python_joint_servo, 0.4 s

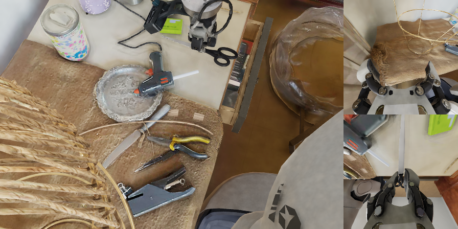R joints -126 22 97 -112 23 28 57, 298 -389 62, -6 -1 -100, -2 -100 1, 13. L joints 155 -84 -121 -130 68 -35 4, 252 341 150, 93 -26 -26, -26 -97 1, 126. Camera 216 64 766, 13 -35 -93, -95 -32 -1
right.servo_j([-2.205, 0.389, 1.690, -1.962, 0.398, 0.480, 0.995])
right.gripper.move(0.013)
left.servo_j([2.699, -1.466, -2.107, -2.273, 1.187, -0.608, 0.074])
left.gripper.move(0.126)

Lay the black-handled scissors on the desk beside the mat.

right.servo_j([-2.359, 0.382, 1.770, -1.861, 0.430, 0.470, 0.935])
right.gripper.move(0.000)
